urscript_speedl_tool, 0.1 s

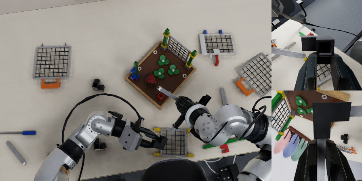R 121 786 209, -30 74 60, -57 37 -73, 10. L 58 834 102, 91 28 -29, -39 38 -84, 17. Camera 938, 0 96 29, 100 0 0

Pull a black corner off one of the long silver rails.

speedl(in_tool([0.000, 0.000, 0.000, 0.00, 0.00, 0.00]), a=5) # right
rq_move(255) # right
speedl(in_tool([-0.072, -0.022, 0.060, -0.43, -0.37, 0.26]), a=5) # left
rq_move(255) # left
